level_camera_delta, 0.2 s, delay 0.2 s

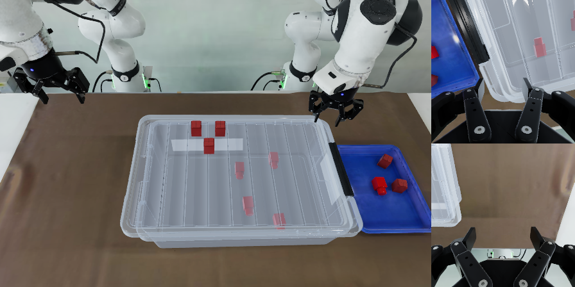R -370 532 519, -1 100 8, -100 -1 -4, 88. L 344 631 556, 5 100 2, -95 4 30, 57. Camera 886, 2 80 59, 100 -3 0

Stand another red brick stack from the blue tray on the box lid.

L572527509498511505495
